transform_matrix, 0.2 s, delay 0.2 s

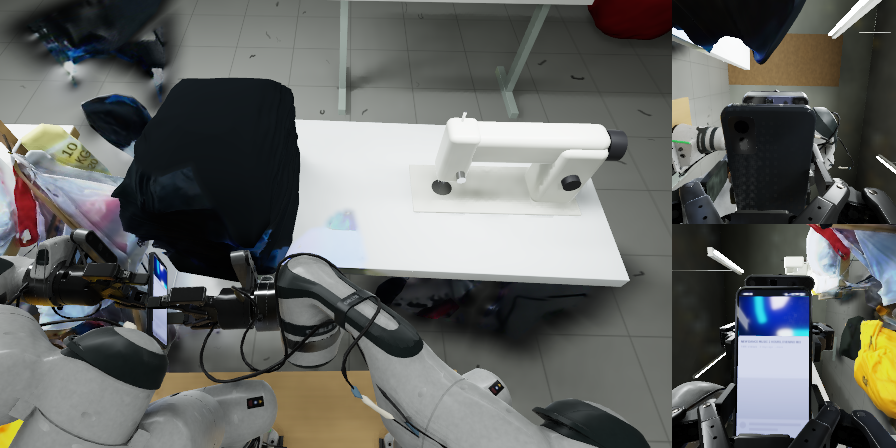R 154 317 1004, -7 100 0, -1 0 -100, 77. L 194 329 1005, -5 -100 0, 1 0 100, 87. Camera -107 -7 1707, 55 1 -84, 2 -100 1
right matrix: 0.998 -0.005 -0.069 0.154 0.069 0.003 0.998 0.317 -0.005 -1.000 0.003 1.004; gripper: 0.077
left matrix: 0.999 0.008 -0.053 0.194 -0.053 0.001 -0.999 0.329 -0.008 1.000 0.002 1.005; gripper: 0.087

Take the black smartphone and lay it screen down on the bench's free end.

right matrix: 0.998 -0.005 -0.068 0.155 0.068 0.004 0.998 0.317 -0.005 -1.000 0.004 1.004; gripper: 0.063
left matrix: 0.999 0.005 -0.052 0.194 -0.052 0.001 -0.999 0.329 -0.005 1.000 0.001 1.004; gripper: 0.060
